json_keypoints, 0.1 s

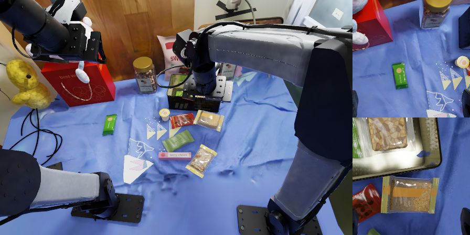R 327 -46 120, 31 -16 -94, -18 -98 11, 97. L 275 278 301, 50 1 -86, 0 -100 -1, 98. Camera -76 -2 542, 60 10 -79, 10 -99 -5
{"right": {"points": [289.6, -26.8, 232.5, 337.2, 11.2, 113.8, 316.1, -102.8, 126.2]}, "left": {"points": [214.3, 277.1, 404.8, 274.7, 219.4, 300.3, 274.7, 337.6, 301.8]}}

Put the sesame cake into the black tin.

{"right": {"points": [259.7, -32.5, 207.5, 316.7, 7.6, 93.5, 286.1, -105.7, 98.9]}, "left": {"points": [214.3, 277.2, 404.8, 274.8, 219.4, 300.4, 274.7, 337.6, 301.9]}}
